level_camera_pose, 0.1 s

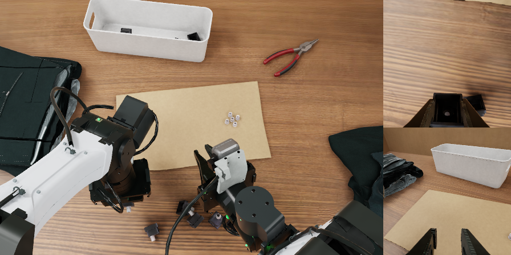R 7 777 307, -50 19 85, 87 9 49, 24. L -137 839 246, 1 100 -6, 99 0 15, 24. Camera 910, -2 91 42, 100 2 0
R502694327450519585587509549024 L466710311501600494599500515024

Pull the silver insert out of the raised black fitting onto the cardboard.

R502694327450519585587509549023 L470701321516598493595486527000
